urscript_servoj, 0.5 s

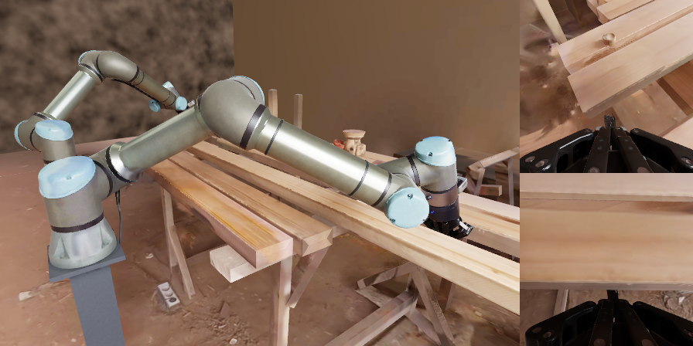R joints 45 -28 52 -136 -72 138, 808 -794 2, 47 -3 -88, 2 -100 5, 1. L joints 116 -39 71 -147 -113 -128, 751 711 45, 52 -17 -84, -47 -88 -11, 1. Camera -16 -1124 463, 52 78 -34, 83 -56 0
servoj([0.7936, -0.4803, 0.9009, -2.3812, -1.2549, 2.4077]) # right
rq_move(253) # right
servoj([2.0318, -0.6819, 1.2388, -2.5698, -1.9637, -2.2373]) # left
rq_move(253) # left

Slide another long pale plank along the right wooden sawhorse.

rq_move(255) # right
servoj([1.9592, -0.7776, 1.3840, -2.6374, -1.8221, -2.6843]) # left
rq_move(255) # left
